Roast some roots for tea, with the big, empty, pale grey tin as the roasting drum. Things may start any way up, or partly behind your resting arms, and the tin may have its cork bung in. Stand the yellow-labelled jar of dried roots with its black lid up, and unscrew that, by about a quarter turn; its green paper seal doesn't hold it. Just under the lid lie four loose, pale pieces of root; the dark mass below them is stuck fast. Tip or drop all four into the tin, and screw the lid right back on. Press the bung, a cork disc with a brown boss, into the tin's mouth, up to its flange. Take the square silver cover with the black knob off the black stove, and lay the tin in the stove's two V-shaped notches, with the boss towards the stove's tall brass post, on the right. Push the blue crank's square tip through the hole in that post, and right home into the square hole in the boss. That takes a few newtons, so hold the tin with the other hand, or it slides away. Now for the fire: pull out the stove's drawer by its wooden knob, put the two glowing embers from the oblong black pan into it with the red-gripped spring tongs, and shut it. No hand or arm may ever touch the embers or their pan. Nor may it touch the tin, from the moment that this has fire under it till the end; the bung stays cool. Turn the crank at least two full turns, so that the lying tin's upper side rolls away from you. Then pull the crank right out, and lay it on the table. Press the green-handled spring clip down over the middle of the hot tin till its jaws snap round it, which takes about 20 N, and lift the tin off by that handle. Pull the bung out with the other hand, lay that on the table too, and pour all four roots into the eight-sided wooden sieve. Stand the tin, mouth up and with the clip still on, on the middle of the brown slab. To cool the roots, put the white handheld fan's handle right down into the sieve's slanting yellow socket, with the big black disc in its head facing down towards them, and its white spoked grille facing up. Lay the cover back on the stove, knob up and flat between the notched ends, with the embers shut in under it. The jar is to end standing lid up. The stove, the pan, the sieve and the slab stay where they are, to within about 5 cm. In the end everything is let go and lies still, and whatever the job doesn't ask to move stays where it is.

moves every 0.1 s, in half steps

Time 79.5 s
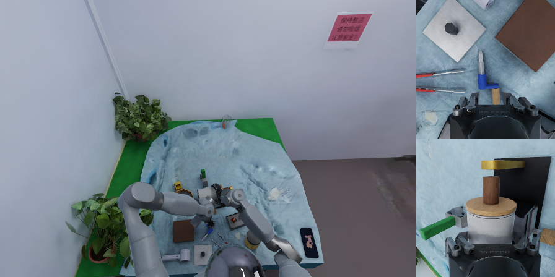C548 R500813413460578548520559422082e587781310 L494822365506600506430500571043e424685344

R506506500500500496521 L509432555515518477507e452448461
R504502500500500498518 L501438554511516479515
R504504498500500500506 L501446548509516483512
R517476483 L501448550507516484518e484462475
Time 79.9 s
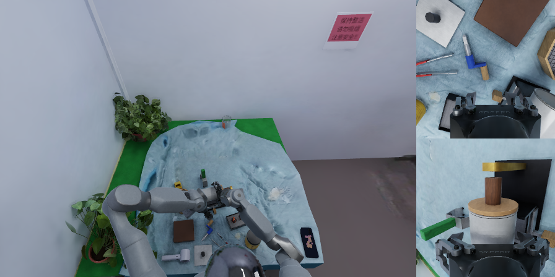C548 R501812413461578549521559422102e590779311 L495808377523596513442503581060e414677336

R528450464e546486499 L501448552505514484513e495458478
R531444460506494498500e559484492 L498448560507514486518
R527454460514484495500 L498450558505516486512
R514488463523474491500 L498458564503516486517
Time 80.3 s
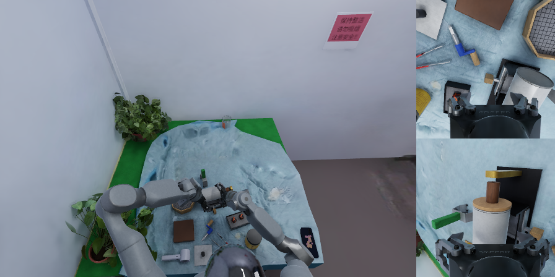C548 R506803407459576551525562426102e598777310 L495800386533594513451505587078e412671333

R508514468531466490500 L495466572501516486512e508496504
R506532462535456486500 L493484574499516484519e515512515
R509536460539450484500 L493500574499518486514
R507536460537452484500 L489524577497520484510
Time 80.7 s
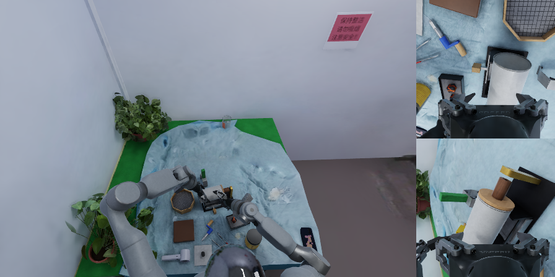C548 R506805401447563556552577463102e614773299 L494797401546589505467511594099e415675336

R507536458535454486500 L491536586495522480500
R502528462531456488487 L488526559497510488500
R504532466527460488487e533480480 L494504532
R500526468529456488486e527482488 L508492504
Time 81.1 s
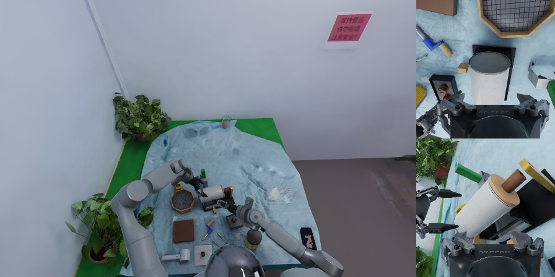C548 R505808393433554551564577503090e623767295 L491801411551586501474515595101e419684342

R498528466531454488493 L510496497
R500526470531454486492 L510496497
R498524468529452486495 L510496497
R498520472529454488490 L510496497
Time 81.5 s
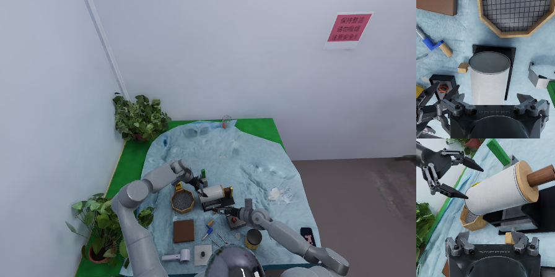C548 R503811386421549537561566544080e628762298 L491801411551586501474515595101e419684342

R500520474527456488492 L510496497
R500518474525454486488e511460549 L506498496
R500516476527452486492e506458557 L504498498
R501516478527450486491
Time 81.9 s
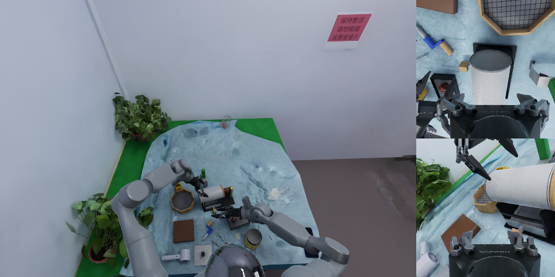C548 R501814379415550517544549575067e629755307 L492801410552586500474515596101e419684342

R500518476525450484494
R495516480525450484492
R493516478525448486494
R495518482523450485488
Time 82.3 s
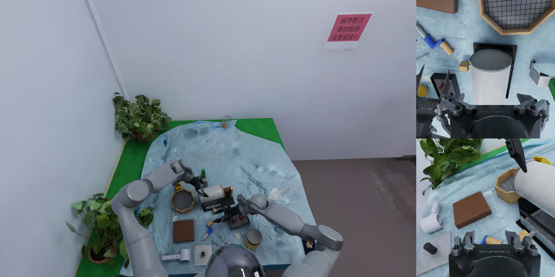C548 R500817373419558494514529595057e625749319 L492801410552586500475515596101e419684342

R497518484521454485491
R495518486523452485489
R495520482523450485493
R493520482523444483500
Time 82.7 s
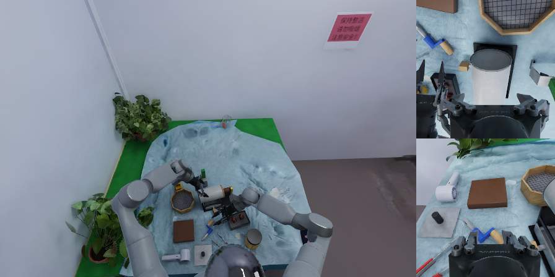C548 R499820369429567479485515598046e618745329 L492801410552585500475515596101e419684342

R493522480525440482500
R491520483527440482500
R493522480525438482500e431482550
R493520482523442483500e431486544
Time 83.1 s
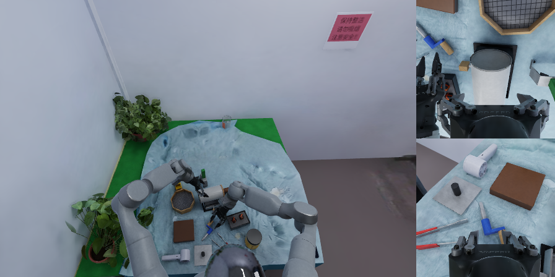C548 R499825364453581465443502582045e605739341 L492801410552585500475515596101e419684342

R489518481521446485500
R495510490511470491500
R496502498502494498500
R506504504
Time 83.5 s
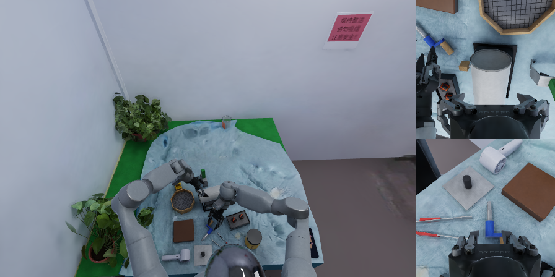C548 R498826361467587463426500567045e597737346 L492801410552585500475515596101e419684342

R502504502
hold
hold
R494514496 L506514498
R489524491 L514526499
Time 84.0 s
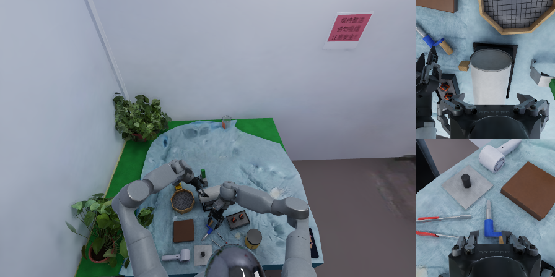C548 R497827362466587464426499567045e597737346 L493801410552585500475515596101e420684342

R489528487 L516532499
R489528487 L516528503
R491528489 L514526503
R493526488 L514524501
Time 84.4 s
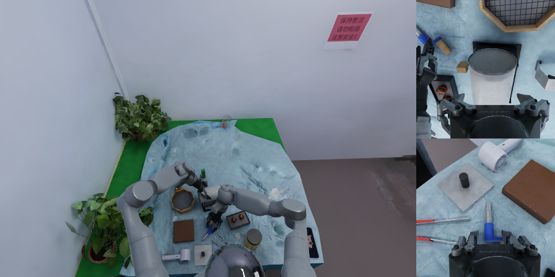C548 R495833359466587463426500567045e594740346 L497808410552585500475515596101e422688344

R495520492e494498504 L508516503
R496512496e494494506 L508512503
R500508500 L506512504
R498506502 L508512501
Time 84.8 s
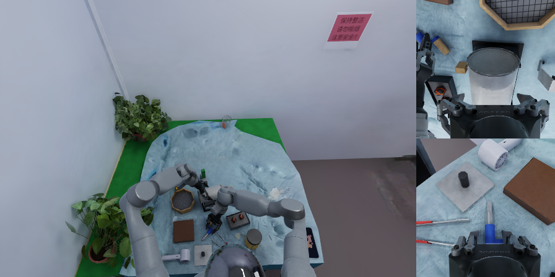C548 R494835358467587463426500567045e594740346 L498811410552585500475516596101e424690345

R498506498 L506510502
R498504498 L504508502
R500504498500500500460 L504508502
R500504498500500500460 L504510502
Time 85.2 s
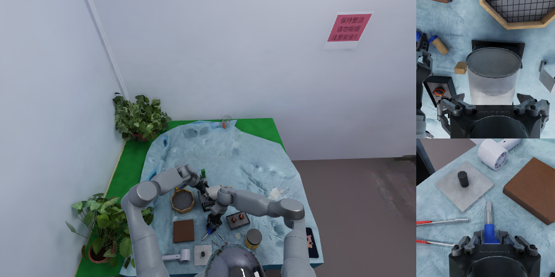C548 R494835358467587463426500567026e593740346 L500813410552585500475516596101e425692346

R500504498500500500468 L504506502500500500460
R500504498500500500482 L500504502500500500460
R500504498500500500482 L500500502502500500460
R500504498500500500482 L500500498500500500460
